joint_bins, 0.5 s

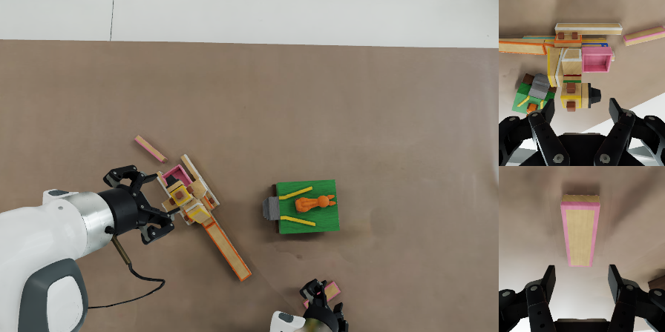R joints 39 -20 15 -161 -31 127 -49, 256 -217 42, 27 -43 -86, 82 58 -3, 61. L joints -4 -19 -21 -136 -38 140 -122, 491 154 223, 28 -41 -87, 82 57 0, 78. Camera 452 1 864, 15 -2 -99, 0 -100 2

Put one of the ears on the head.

128 127 129 128 128 128 128 176 128 128 128 129 128 127 128 228
